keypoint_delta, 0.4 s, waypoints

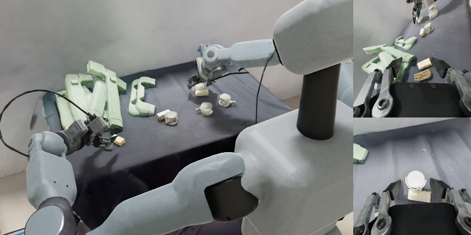R 90 876 1312, -16 81 57, 97 0 26, 80. L -234 812 962, 43 42 80, 60 52 -60, 75. Camera 900, 0 62 78, 100 0 0

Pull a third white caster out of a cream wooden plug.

R498505503503500502503499500 L500500500503503497498498503
